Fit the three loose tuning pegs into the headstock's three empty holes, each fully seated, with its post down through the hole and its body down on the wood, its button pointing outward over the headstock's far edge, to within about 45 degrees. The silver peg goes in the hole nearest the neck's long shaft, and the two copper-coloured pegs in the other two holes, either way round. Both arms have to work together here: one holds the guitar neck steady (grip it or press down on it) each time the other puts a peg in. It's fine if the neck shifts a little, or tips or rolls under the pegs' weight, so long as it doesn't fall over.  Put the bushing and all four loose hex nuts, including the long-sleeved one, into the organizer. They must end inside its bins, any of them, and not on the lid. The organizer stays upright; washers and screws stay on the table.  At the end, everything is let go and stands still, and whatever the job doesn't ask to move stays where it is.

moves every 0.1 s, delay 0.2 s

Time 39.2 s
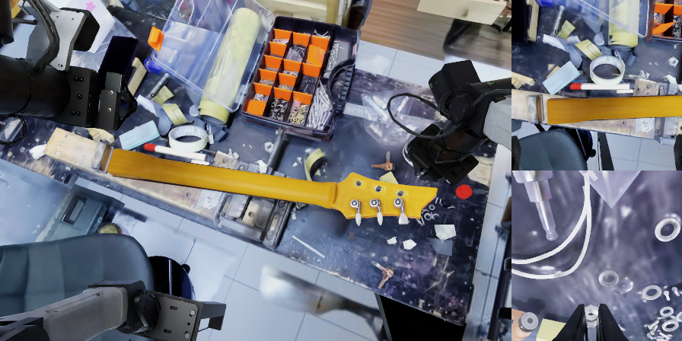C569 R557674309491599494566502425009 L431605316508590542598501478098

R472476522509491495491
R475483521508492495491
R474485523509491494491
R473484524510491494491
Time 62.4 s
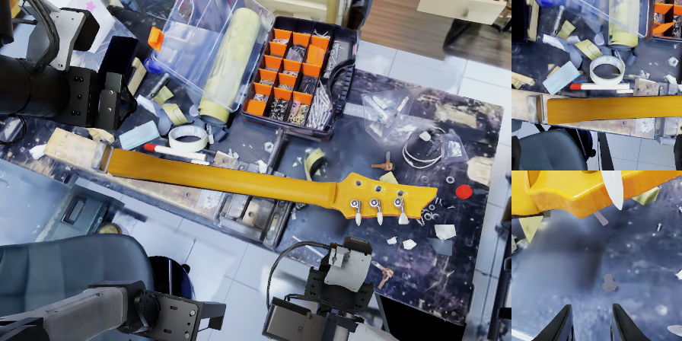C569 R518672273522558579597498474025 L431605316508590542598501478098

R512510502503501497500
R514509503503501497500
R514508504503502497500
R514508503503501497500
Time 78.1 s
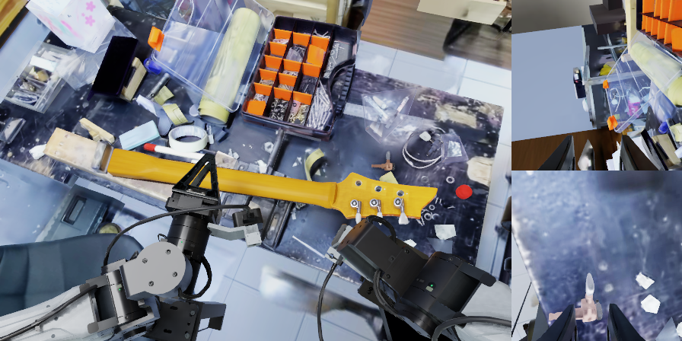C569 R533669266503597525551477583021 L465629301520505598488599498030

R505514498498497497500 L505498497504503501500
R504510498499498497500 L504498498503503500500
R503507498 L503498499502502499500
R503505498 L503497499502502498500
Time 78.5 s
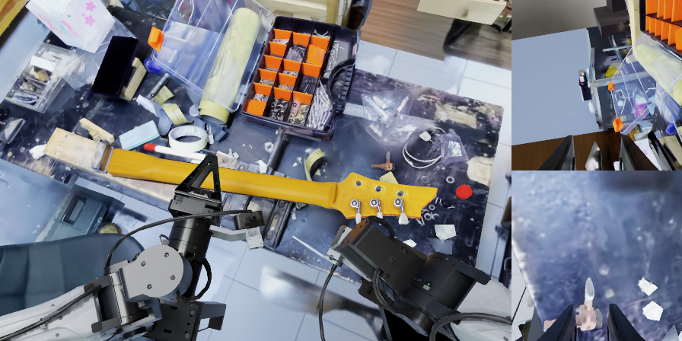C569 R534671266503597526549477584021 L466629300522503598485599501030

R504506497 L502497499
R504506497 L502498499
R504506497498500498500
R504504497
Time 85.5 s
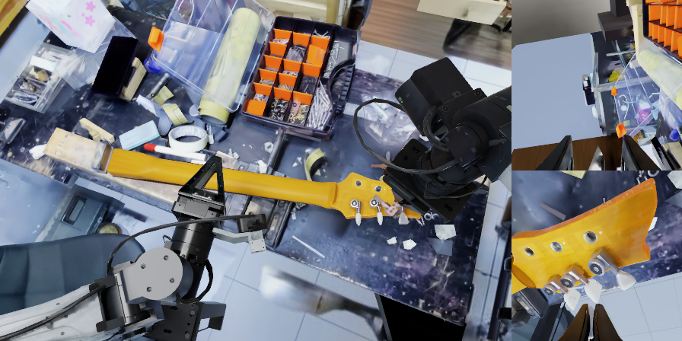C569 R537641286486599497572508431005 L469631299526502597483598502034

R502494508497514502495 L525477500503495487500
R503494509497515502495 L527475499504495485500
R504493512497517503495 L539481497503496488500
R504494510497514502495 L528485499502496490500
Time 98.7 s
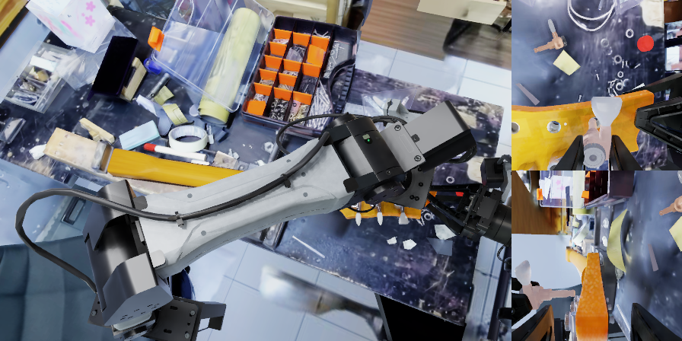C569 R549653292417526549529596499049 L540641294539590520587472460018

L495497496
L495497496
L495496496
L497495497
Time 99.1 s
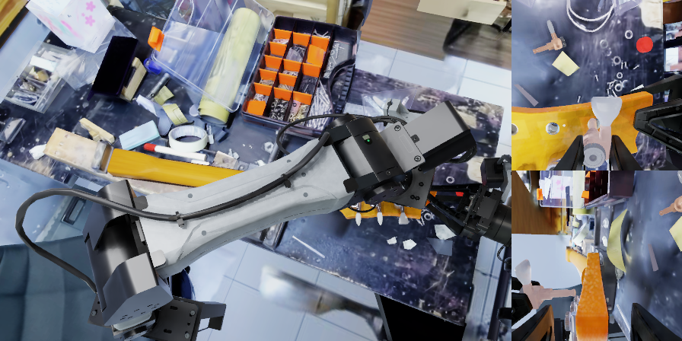C569 R549653292417526549529596499049 L540641294539590520587471460018

L497495498
L498498498
L498501499
L498503499
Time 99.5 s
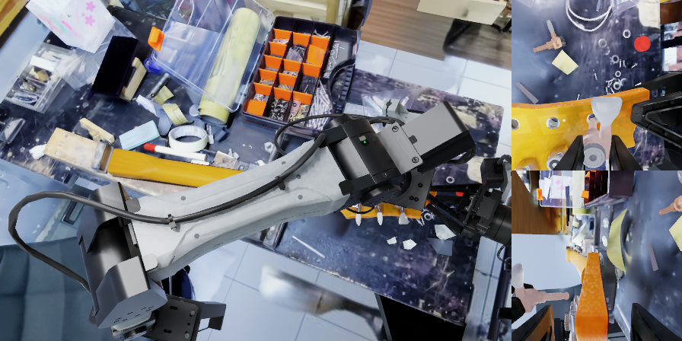C569 R549653292417526548529596499049 L540639294540590520587471460018

L498503500
L499502500
hold
hold
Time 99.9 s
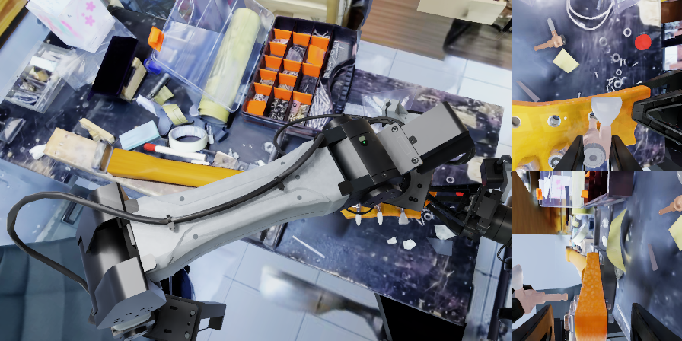C569 R549653292416526548529596499049 L539639293539590520587471460018

R500500500500500500460
R500500500500500500460
R500500500500500500478
R500500500500500500493
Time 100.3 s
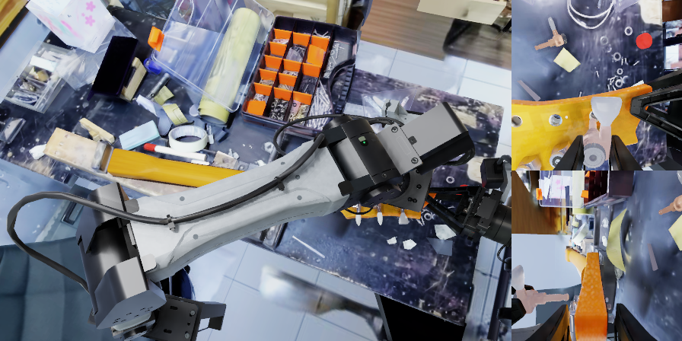C569 R549653292416526548529596499030 L539640293539590520587472459018

R500500500500500500493
R500500500500500500493
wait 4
L501503499502500500490
L503504497503499500490
L503507498
L504506500
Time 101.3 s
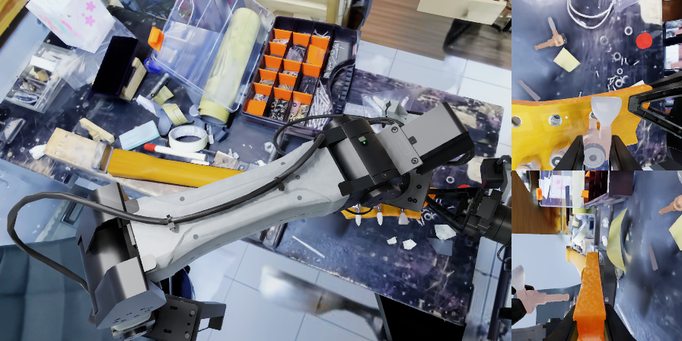C569 R549653292416526548529596499015 L539640293539590520587472459018

L503505504502498499490
L503505505502497499490
L504507505501497499490
L504509504
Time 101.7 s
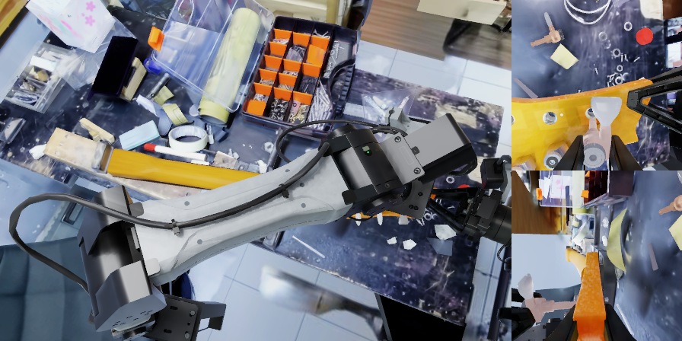C569 R549653292416526548529596499015 L540641292538590520586473458018

L503508504
L502509504
L502508503
L502508503
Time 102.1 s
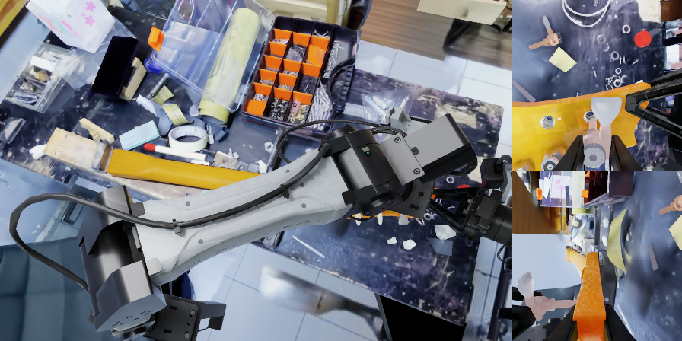C569 R549653292416526548529596499015 L540641292539590521586472457018

L501508503
L501508503
L501507503
L501506502
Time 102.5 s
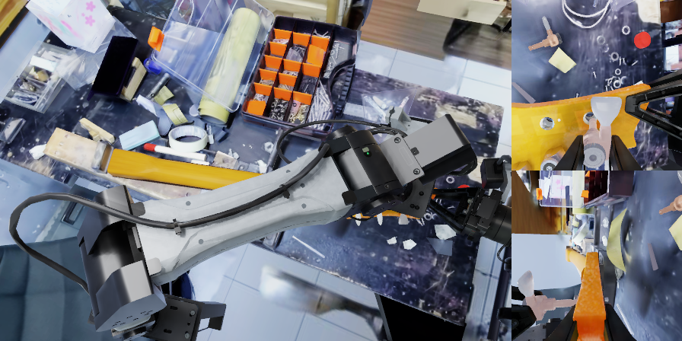C569 R549653292416526548529596499015 L540642292540589521586472458018

L501505502
L500503501
hold
hold
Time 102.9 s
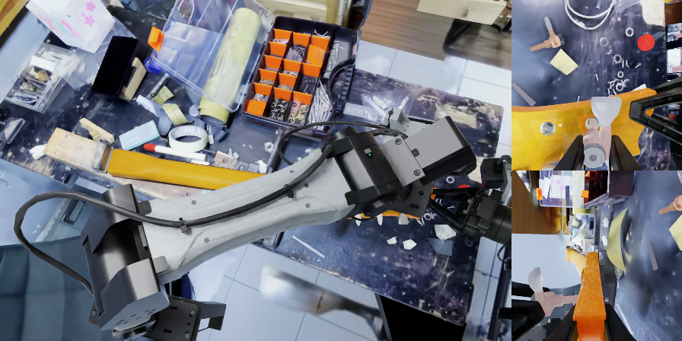C569 R549653292416526548529596499015 L541643293539590522587472459018

hold
L501502500
L502505500
L504508501
L506510501499500502490
L506511503498501502490
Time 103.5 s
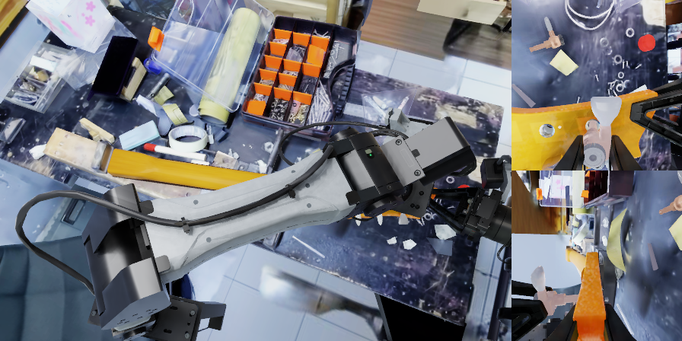C569 R549653292416526548529596499015 L541644293539590522587472459018

L506508504497501502490
L504504503496501499490
L504505500494502496490
L503506499494503492490
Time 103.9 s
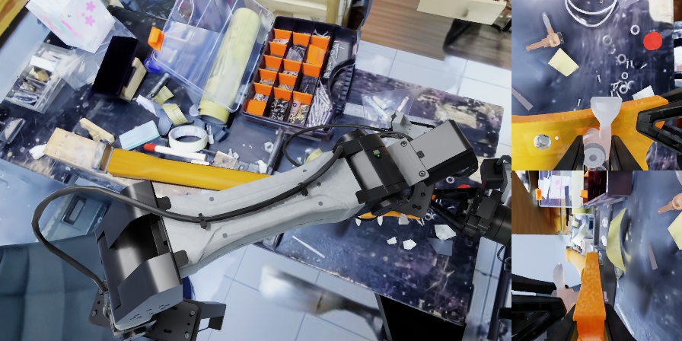C569 R549653292417526548529596498015 L542647293537591521588474460018

L502507499495503488490
L502507497501501489490
L503507496506499491490
R499498501 L501501497510497496490
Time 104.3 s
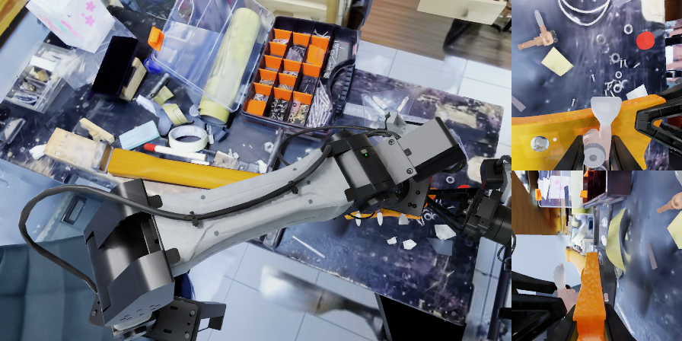C569 R549654292417527548529596497015 L542648293543588518585466460018

R499498501 L500502500513496501490
R499498501 L500502501510496507490
R499498501 L501503503508496512490
L500503504502498513490
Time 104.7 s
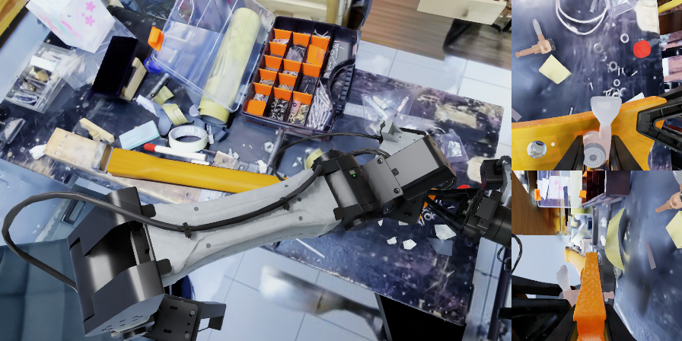C569 R549654292417527548529596497015 L542649293547584526584466459018

L499503505497499512490
L499503505492501507490
L499502503489503503490
L499502501491503500490
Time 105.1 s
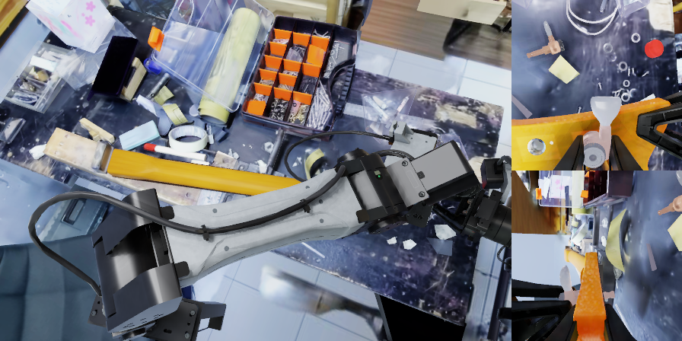C569 R549653292417526549530595499015 L543649293536588529588477459018

L500502500494502500490
L500502500497502501490
L500502500497502501490
L500502500497502501490
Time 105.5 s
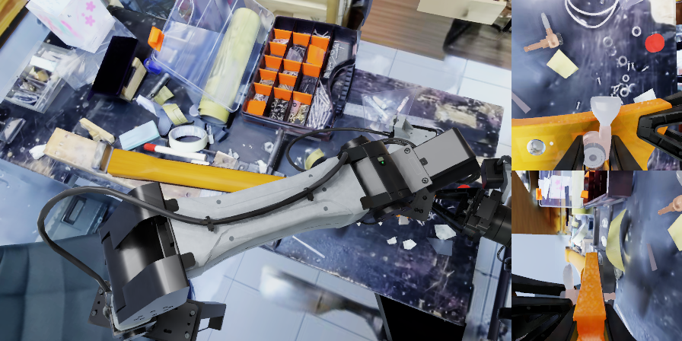C569 R549653292417526549530596499015 L543649293536590523588475460018

L500502500497502501490
L500502500
hold
hold
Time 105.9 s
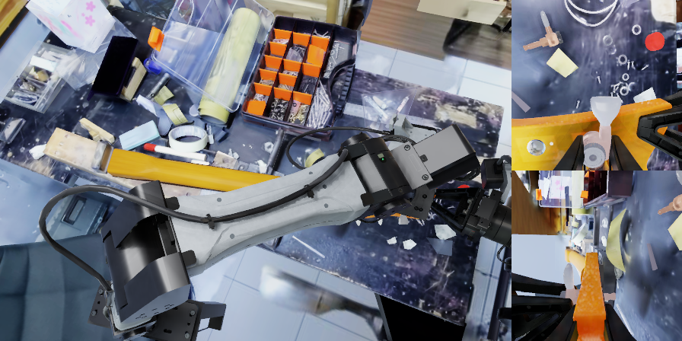C569 R549653292417526549529596498015 L543649293536591521588474460018

hold
hold
hold
L500501500500500500514
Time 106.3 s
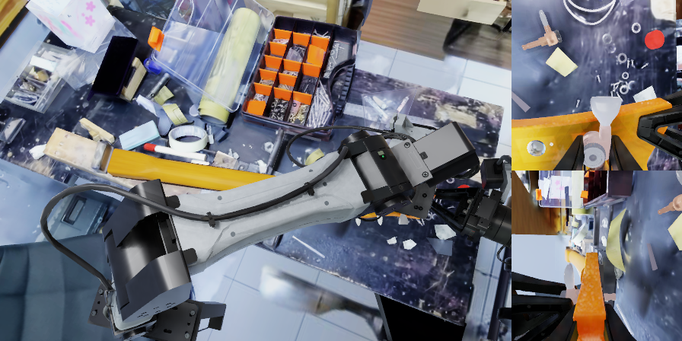C569 R549653292417526549529596498015 L543649293536591520588474460018

L500502500500500500507
hold
L500498500
L500498499
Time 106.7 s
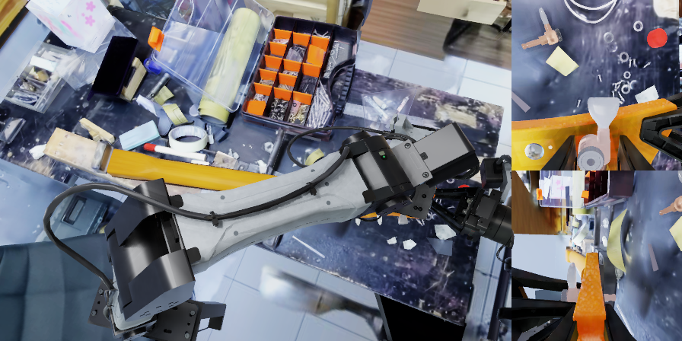C569 R549653292417526549529596499015 L543650293536591520588475459028

L500498499
L500498499
R501501499500500500515 L496486499
R501501499500500500515 L493474499
R501501499500500500533 L489467498504502502500
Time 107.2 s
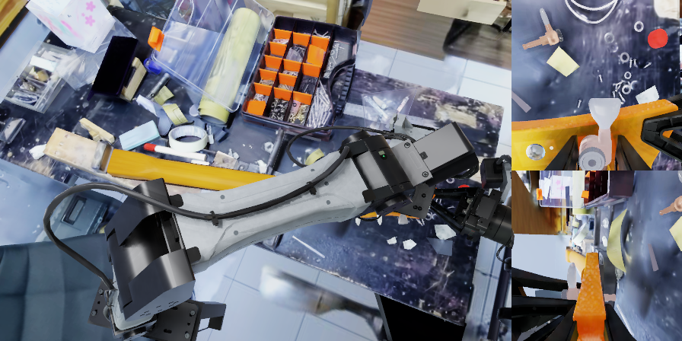C569 R549653292417526549529596499017 L543650293535591520588475460025

R501501499499500500523 L488460497507503503500
R503505499499501500512 L485463499513506506505
R506509498 L481467502517507510505
R515506495 L480470502521509512500
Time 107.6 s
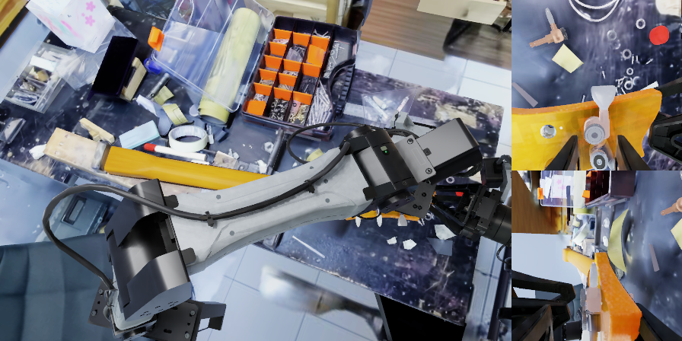C569 R549653292416526548529596500051 L541647293532592521588479458026

R524503491 L480471504523510513500
R530500491497500498493 L479472506524510513500
R529497491497498497493 L478471508524510513500
R520500495495495490479 L477470508524509514500
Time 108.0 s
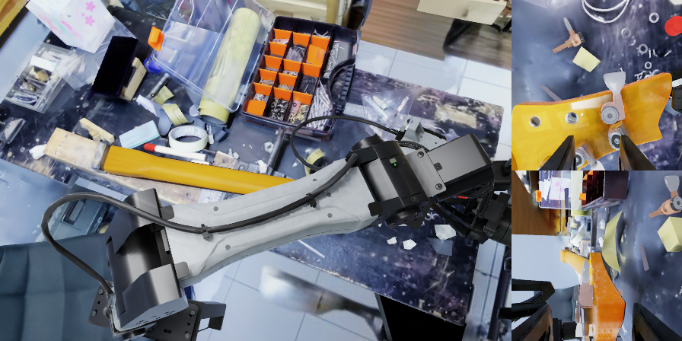C569 R554654292417526550530595499050 L538646292523592532585497447029

R513509496490494485483 L476473508524509515500
R507517499486493481491 L475475507525509515500
R507526500482495478500 L474476507525509516500
R505529500481496476500 L475474508525509515500
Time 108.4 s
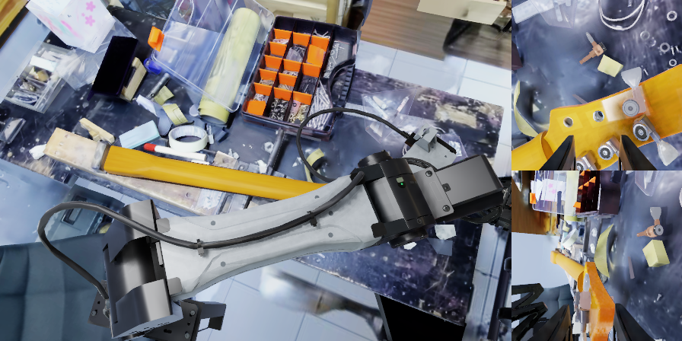C569 R562651295419534548540591503028 L534643293516587547577519439029

R503529501481496475500 L478471509525509514500
R502527503481496474500 L479471509525509513500
R503526506481497474500 L481471509525510513500
R502526506482498473500 L482470508525510512500
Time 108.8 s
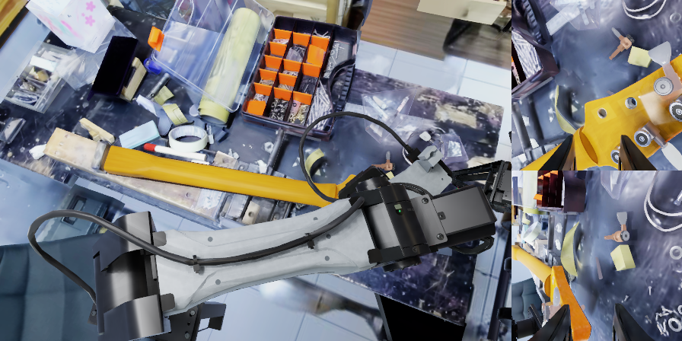C569 R563655300427556539560580498028 L528643293507579561564543437029

R501525507482499473500 L483469508526510512500
R499525507482499472500 L484468508526509511500
R498524508482500472500 L484468508526509511500
R496523509482501472500 L485468508526509511500
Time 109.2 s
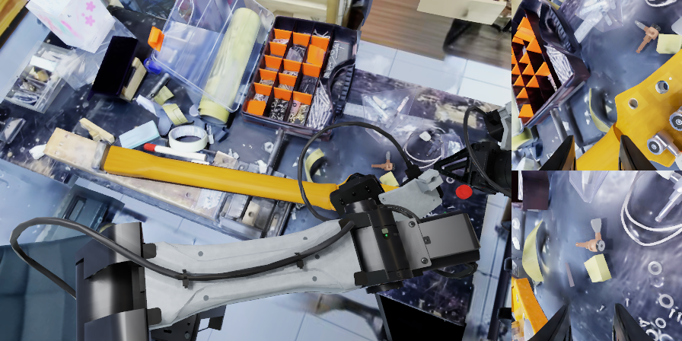C569 R561659306441576529578562496028 L523642294504567575547564440029

R495523508482502471500 L485468508526509511500
R493522509482502471500 L487467507526509510500
R492521508483502470500 L488466506525509510500
R491520508483502470500 L489466505525509509500
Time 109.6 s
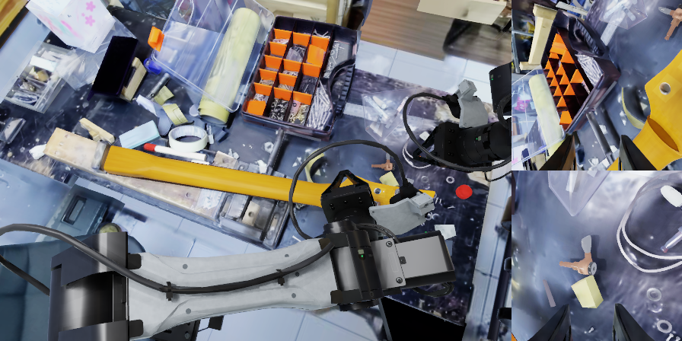C569 R555663314461590518591540497028 L518641295505551586528581449029

R492519505483503471500 L490466505524508508500
R499516498485504476500 L493468504520506505500
R506520491487505480500 L495468503518505503500
R511521487488505483500 L496468502517504502500
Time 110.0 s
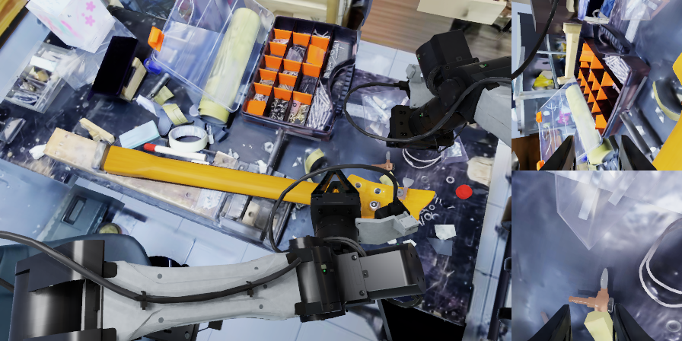C569 R545666322482598510598519500028 L513639296510536593510593463029

R510522491490505485500 L494471502516504502500
R510519493492505487500 L496472501514503500500
R509513491493504490500 L494471502514503500500
R509507490494504492500 L493471502514503500500
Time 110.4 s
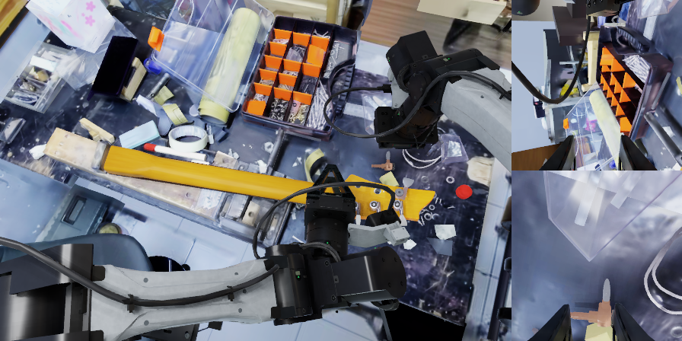C569 R544671323493600504600507498028 L511638297514525596498597475029

R510504491495504493500 L491471503515503501500
R511505492495504494500 L494471503512501498500
R510506491495504494500 L494471503512502498500
R510506491495504494500 L492471502513503499500
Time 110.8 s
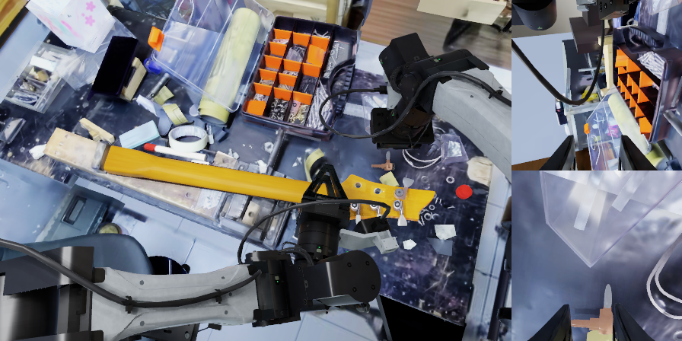C569 R543672323495600503600505498028 L510637297519517597489598485029

R509505492495503495500 L489474502514504501500
R506504494497502496500 L492474502511503499500
R504501497 L498473501507502495500
R502500498 L501476500504501493500
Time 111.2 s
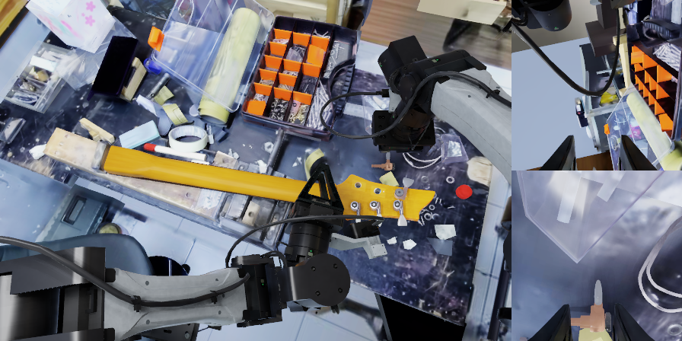C569 R545673321499600500600501495028 L507636298523507597480598498029

L500482500502501493500
L499484500501500493500
L499486500501500493500
L499487500501500494500
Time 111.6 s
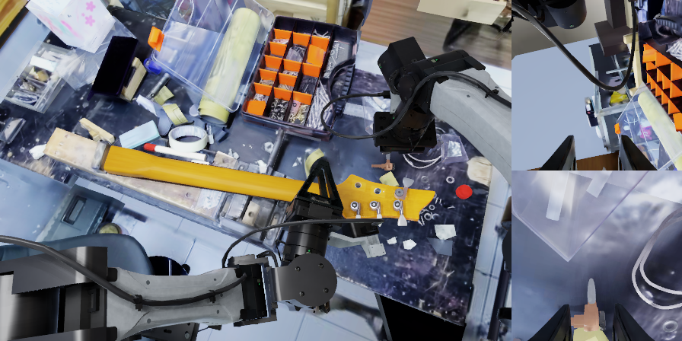C569 R546673321501600499600499494028 L507633298523503597480598502029

L499491500501500495500
L499495500
hold
R499499501
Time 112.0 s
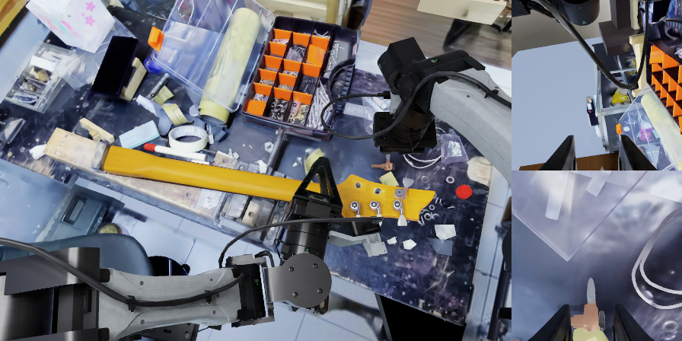C569 R546674321501600499600499494028 L507629298524501597485599503029

R499498501
R499498501
R499498501
R499498501
R499498500
R499498501
R499498501
R499498501
R499498501
R499498501
R499498501
R499498501
R499498501
R500498501
R500501501
R499504502
R499507501
R500510501
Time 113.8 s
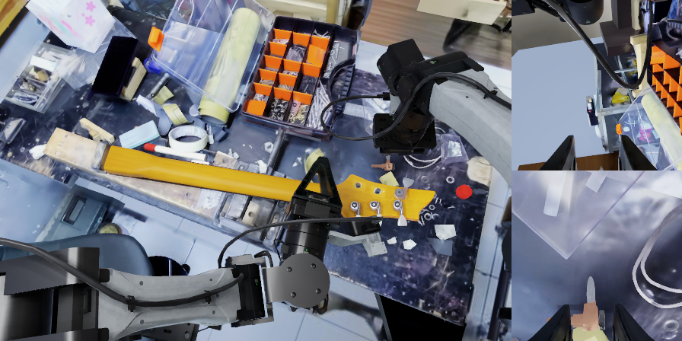C569 R546674320501600499600498494028 L507629298524500597486599503029

R500513499
R500515497
R501517496
R501518497
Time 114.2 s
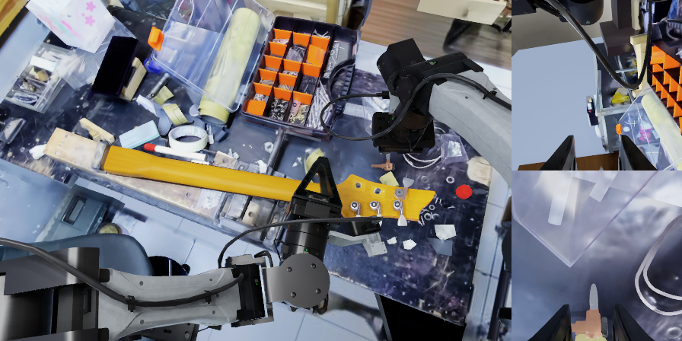C569 R546675321501600501600499494028 L507629298524500597486599503029

R501518497
R501517497
R501516496497500500500
R501515496496500500500
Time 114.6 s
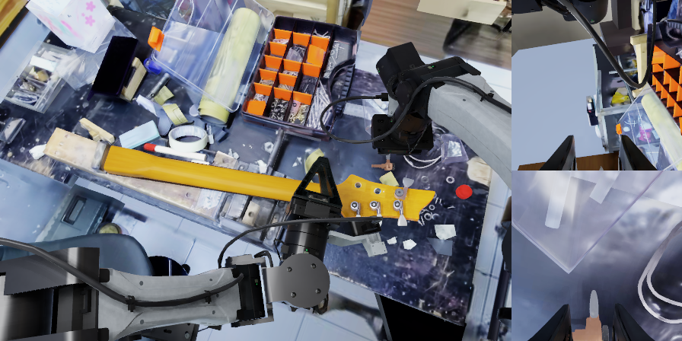C569 R546676321501600501600499494028 L507629298524500597486599503029

R501514495496500499500
R502514495496500499500
R502514495496500499500
R502514495496500499500
R502514495496500499500
R502511496497500499500
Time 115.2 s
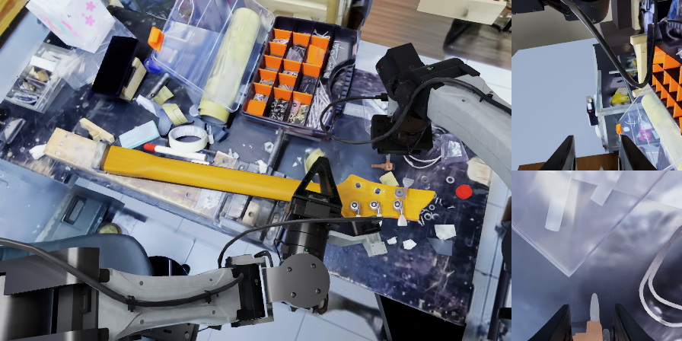C569 R546677322501600501600499494028 L507629298524500597486599503029

R501506498
hold
hold
R501500499500500500472
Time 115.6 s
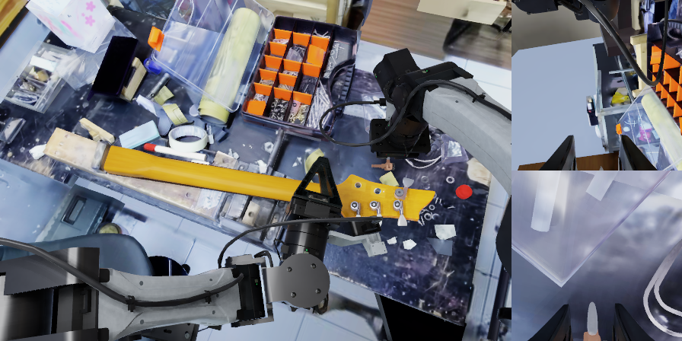C569 R546680321501600499600499494028 L507629298524500597486599503029

R501500499500500500472
R500500500500500500490
hold
hold
